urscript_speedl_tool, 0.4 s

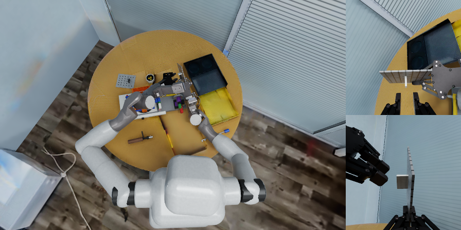R 46 1007 562, -33 -46 83, 94 -7 33, 3. L 9 943 518, 54 47 70, 30 67 -68, 21. Camera 1227, 0 95 31, 100 0 0

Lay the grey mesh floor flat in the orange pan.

speedl(in_tool([0.000, 0.000, 0.000, 0.00, 0.00, 0.00]), a=5) # right
rq_move(255) # right
speedl(in_tool([-0.002, -0.002, 0.016, 0.02, 0.01, 0.01]), a=5) # left
rq_move(194) # left
